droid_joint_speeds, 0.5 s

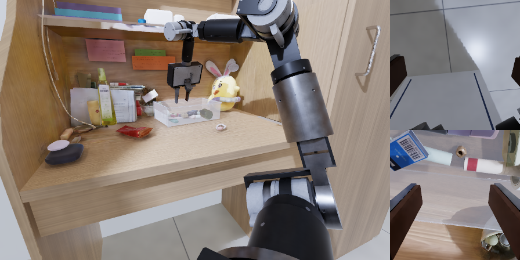R joints 67 75 -92 -59 -24 -76 17, 564 -761 89, 32 -25 -91, 45 89 -8, 48. L joints -5 101 -61 -111 -132 142 -12, 328 266 -100, 0 6 -100, -71 70 4, 74. Torso joints 68. Base. Head -62 17. Camera 92 -40 215, 46 -83 -31, -87 -49 -1

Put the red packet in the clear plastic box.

[-0.01, 0.00, 0.05, 0.18, -0.02, -0.16, -0.20, 0.01, 0.00, 0.00, 0.00, 0.00, 0.00, 0.00, 0.00, 0.00, 0.000, 0.000, 0.000, 0.000, 0.00, 0.00]
